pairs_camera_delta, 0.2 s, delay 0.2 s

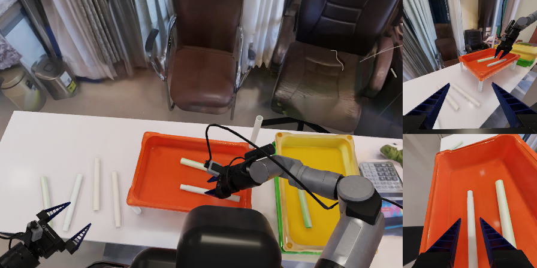R 24 196 1107, -70 30 65, 23 -77 60, 46. L -394 258 954, 64 -57 51, 76 57 -32, 103. Camera 1204, -1 -49 -87

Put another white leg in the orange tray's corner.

R: position x=+1 y=+7 z=+11 rotation rx=-0.4 ry=-0.3 rz=-0.4 grip=-1 | L: position x=+0 y=+0 z=+0 rotation rx=+0.0 ry=-0.1 rz=-0.1
